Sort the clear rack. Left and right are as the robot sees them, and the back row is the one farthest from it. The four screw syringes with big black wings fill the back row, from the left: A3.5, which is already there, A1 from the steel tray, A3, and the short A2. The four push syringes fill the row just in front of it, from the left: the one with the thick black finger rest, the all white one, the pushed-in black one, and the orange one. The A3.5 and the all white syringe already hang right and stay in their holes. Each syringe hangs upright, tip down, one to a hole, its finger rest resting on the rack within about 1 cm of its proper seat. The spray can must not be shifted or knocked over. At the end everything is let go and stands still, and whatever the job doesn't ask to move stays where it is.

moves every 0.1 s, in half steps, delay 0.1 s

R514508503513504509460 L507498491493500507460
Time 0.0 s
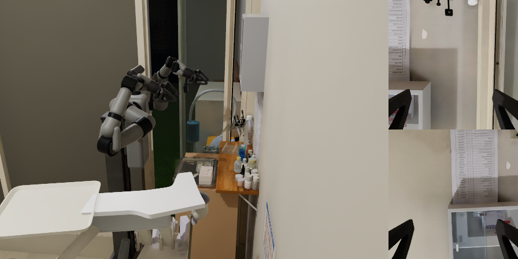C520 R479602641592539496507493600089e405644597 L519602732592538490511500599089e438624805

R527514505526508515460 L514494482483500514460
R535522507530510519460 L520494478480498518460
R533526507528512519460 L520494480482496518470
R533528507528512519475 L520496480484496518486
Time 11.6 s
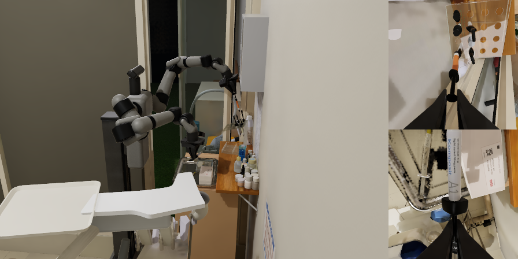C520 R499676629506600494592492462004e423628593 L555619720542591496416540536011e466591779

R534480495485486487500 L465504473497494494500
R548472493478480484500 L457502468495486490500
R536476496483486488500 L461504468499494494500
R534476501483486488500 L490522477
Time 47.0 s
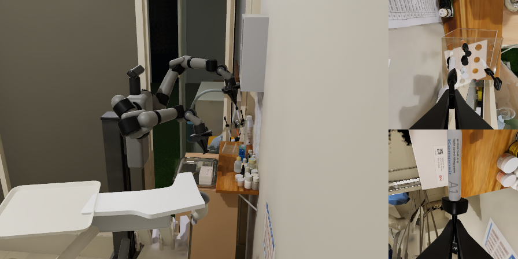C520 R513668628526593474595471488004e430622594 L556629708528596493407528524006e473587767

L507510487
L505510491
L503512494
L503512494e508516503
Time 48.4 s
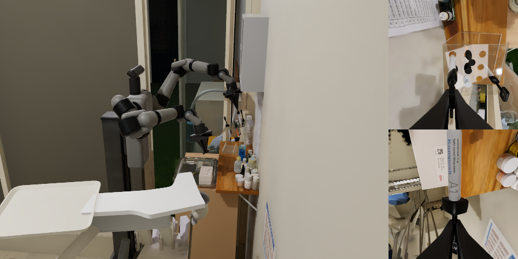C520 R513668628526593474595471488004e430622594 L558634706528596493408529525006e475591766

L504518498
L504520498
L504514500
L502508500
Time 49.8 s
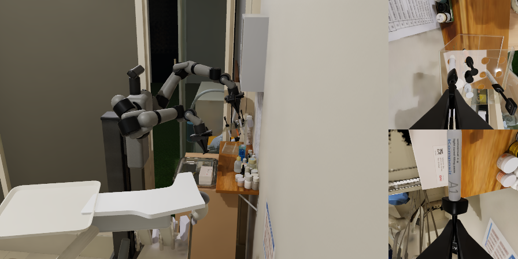C520 R513668628526593474595471488004e430622594 L560641705526596493407527526006e478593764

L510520497
L510524497500500504500
L508522499501500506500
L508514499
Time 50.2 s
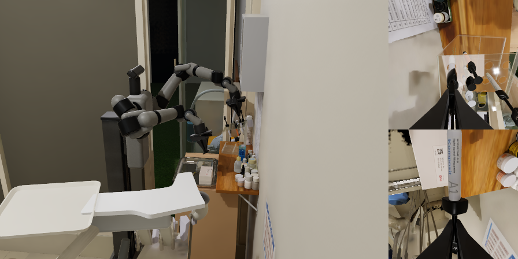C520 R513668628526593474595471488004e430622594 L562646704524597494407524526006e480595763

L506512497e510518497
L504508498e508516499
L502510498500500504500
L504508500
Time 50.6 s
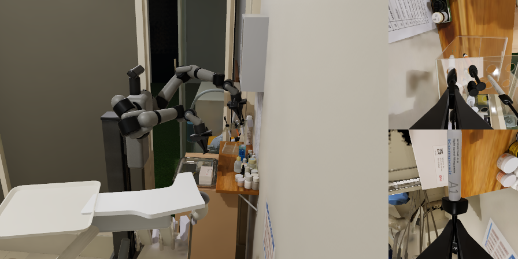C520 R513668628526593474595471488004e430622594 L563649704523597495406523526006e481598762

L504508498
L502506500500500502516
L502500500500500502516
L502498502500500500510
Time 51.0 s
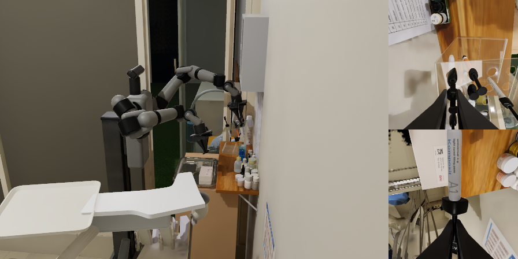C520 R513668628526593474595471488004e430622594 L563650704522598495406522526015e482598761

hold
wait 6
L496482500
L492464499
L491456513491502495500
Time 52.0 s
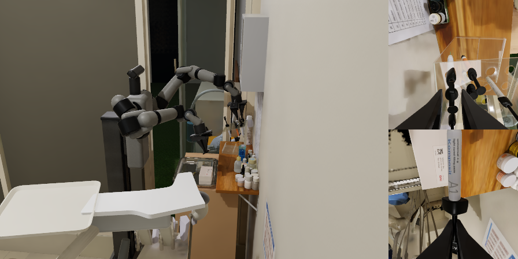C520 R513668628526593474595471488004e430622594 L562650704520598496406521527020e481598762

L493452527483502492500
L499480532479502492500
L504502522483504492500
L502518516487504495500
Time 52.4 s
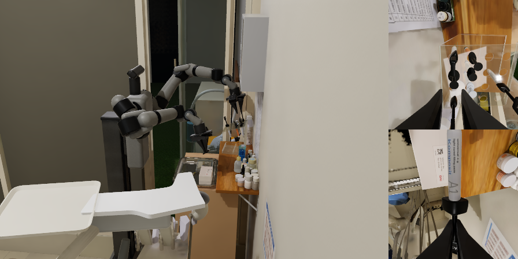C520 R513668628526593474595471488004e430622594 L562643709525596486407528525020e478598769

L501518512490502497500
L503506506492502497500
L502506500
L502510496
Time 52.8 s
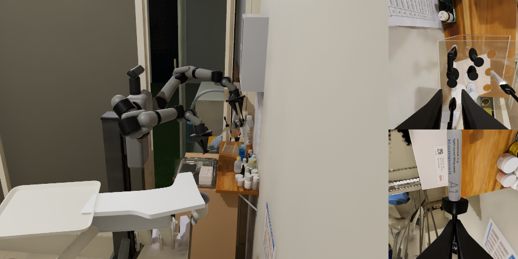C520 R513668628526593474595471488004e430622594 L563646712526594480408531525020e477602774

L503514494e500490496
L503514494e499488494
L500508496
L497498490
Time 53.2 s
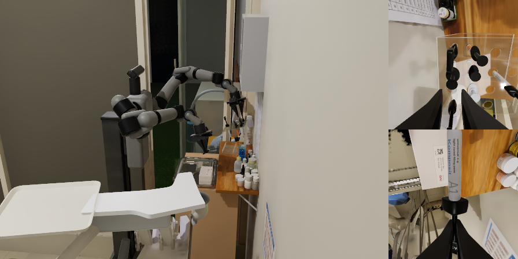C520 R513668628526593474595471488004e430622594 L564649713526594480408531524020e477602774

L497498490
L497498490
L497498490
L497498494
L498498496
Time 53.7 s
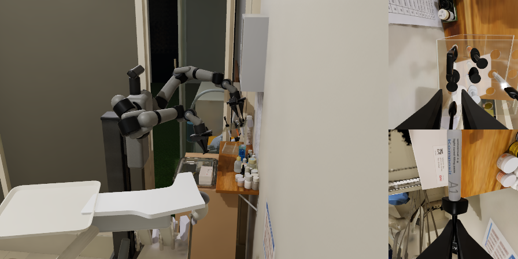C520 R513668628526593474595471488004e430622594 L564649712527594480408531524020e477602774

hold
hold
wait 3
L502508502
L504516502
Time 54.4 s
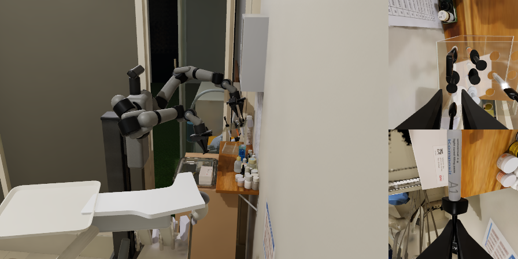C520 R513668628526593474595471488004e430622594 L564649711527594479408532525020e477602774

L504520502
L502520502
L502520502
L504522502
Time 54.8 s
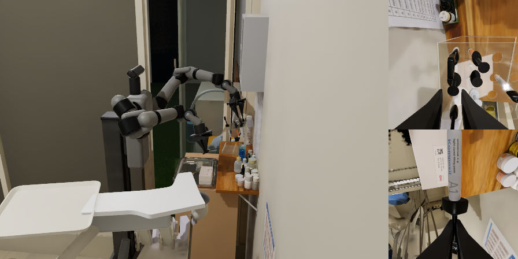C520 R513668628526593474595471488004e430622594 L564650711528594479409533525020e477602773

L506524499e503494494
L504520502e503492494
L500510502502500500495
L502498498502500498495
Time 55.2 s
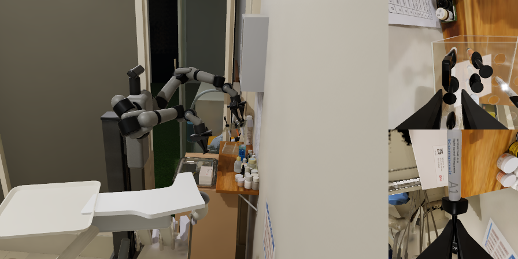C520 R513668628526593474595471488004e430622594 L565654711527594479408531524019e478602773

L502498500502500500492
L500500502500500500494
L500502504500500500495
L500502502500500500495
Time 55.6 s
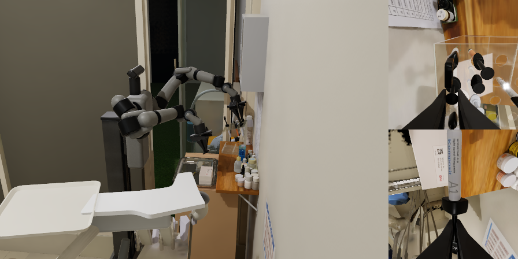C520 R513668628526593474595471488004e430622594 L565654711527594479409532525013e478602773

L500502502500500500495
L500502502500500500506
hold
hold
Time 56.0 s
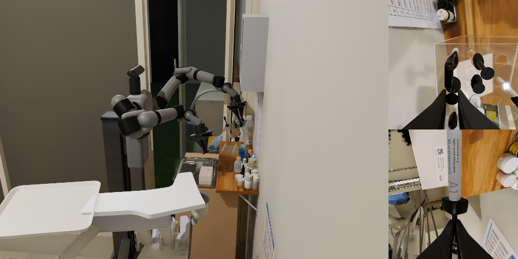C520 R513668628526593474595471488004e430622594 L565654711527594479409532525012e478601773

hold
L500492500
L500482500
L500474500
L498468500
L496460502
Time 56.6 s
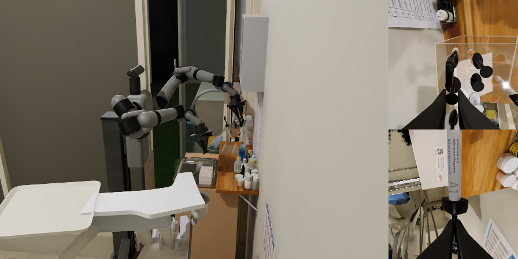C520 R513668628526593474595471488004e430622594 L565652711527594480409532526012e477600772

L494452503
L484420506
L477394506
L474398523
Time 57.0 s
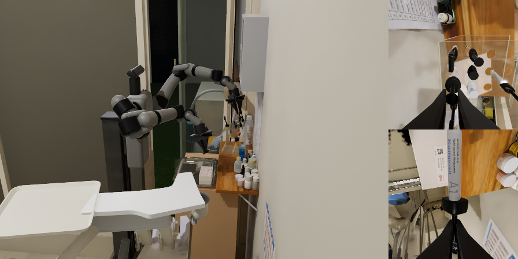C520 R513668628526593474595471488004e430622594 L562642711526594480409531527013e475597774

L474424537
L478470559497496494500
L482500562497498494500
L486510556496498496500
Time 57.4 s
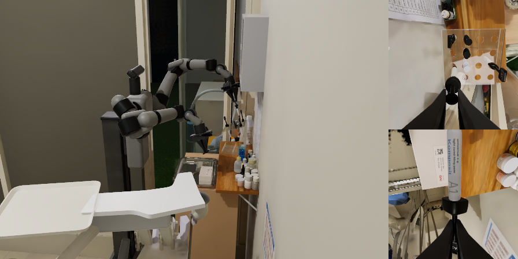C520 R513668628526593474595471488004e430622594 L556629718529593479410534527013e469594779

L496514543
L499524530
L500528524500500498500
L502522520
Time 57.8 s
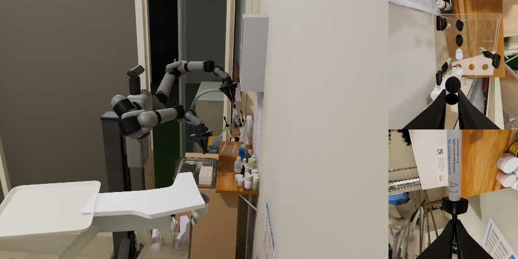C520 R513668628526593474595471488004e430622594 L555632726531592478410536526013e465598786

L502518518
L503512514
L505514508
L506516503
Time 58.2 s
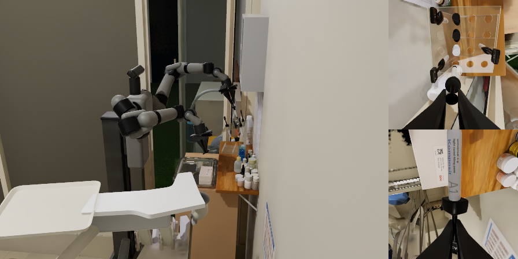C520 R513668628526593474595471488004e430622594 L555634728532592477411537526013e464601788

L506520501
L506520501
L504512502
L502506502
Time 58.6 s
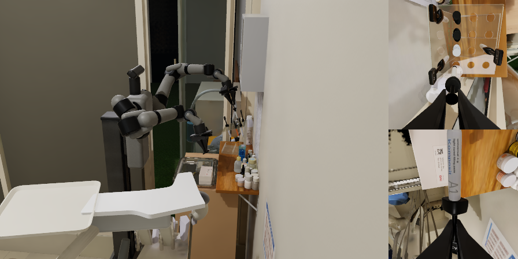C520 R513668628526593474595471488004e430622594 L556637728532592477411537525013e464601788

L502504502
L502504502
L502504502
L502504502
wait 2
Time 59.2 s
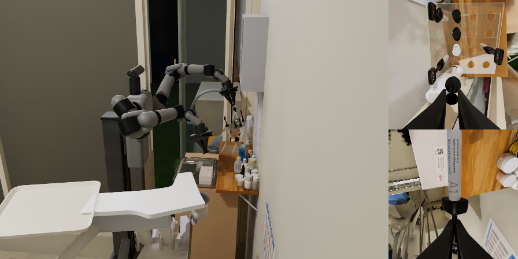C520 R513668628526593474595471488004e430622594 L556637729532592477411537525013e464602788

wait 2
L500504500
L498506502
L500512502
L502516500
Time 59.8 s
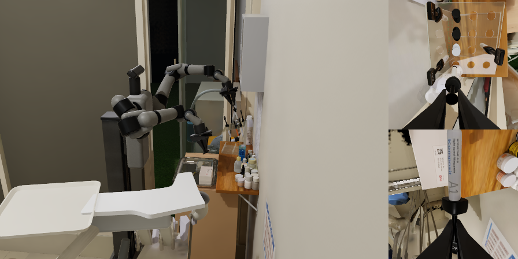C520 R513668628526593474595471488004e430622594 L556638728532592477411537525013e464602788

L506524499
L508526497
L508534497
L510532497
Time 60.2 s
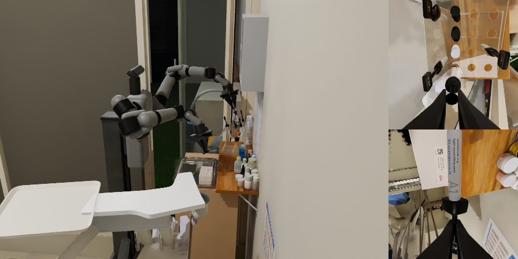C520 R513668628526593474595471488004e430622594 L558643728532592477411537525013e465603788

L508530499
L504520498
L504514500
L506512497
